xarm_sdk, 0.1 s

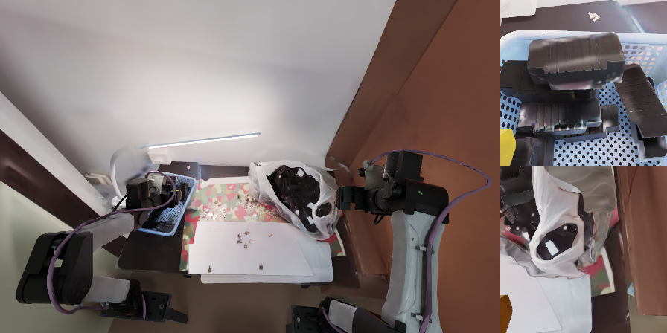R 277 -360 307, 47 -2 -88, -3 -100 0, 94. L 387 316 92, 80 -6 -60, -7 -100 1, 94. Camera -58 -58 851, 63 4 -78, 8 -100 2
right.set_servo_cartesian([277.2, -360.1, 307.1, 179.8, -28.1, -1.4])
right.set_gripper_position(850)
left.set_servo_cartesian([387.5, 316.1, 92.1, 179.4, -53.0, -3.4])
left.set_gripper_position(850)

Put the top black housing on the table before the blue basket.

left.set_servo_cartesian([420.7, 322.1, 103.6, 180.3, -54.6, -4.5])
